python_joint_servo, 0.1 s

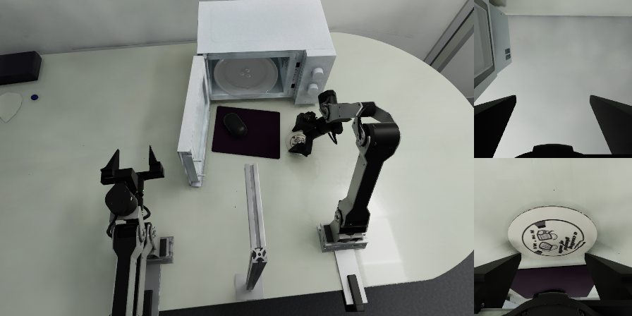R joints -2 113 58 -24 -32 -70, 355 -206 13, 17 52 -84, -95 31 0, 88. L joints 1 2 2 0 -3 0, 240 301 203, 100 6 -2, -6 100 -1, 88. Camera -187 34 916, 47 -3 -88, -8 -100 -1
right.servo_j([-0.030, 1.966, 1.010, -0.417, -0.555, -1.230])
right.gripper.move(0.088)
left.servo_j([0.013, 0.042, 0.031, -0.005, -0.048, 0.004])
left.gripper.move(0.088)

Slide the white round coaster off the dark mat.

right.servo_j([-0.003, 1.922, 1.029, -0.468, -0.534, -1.187])
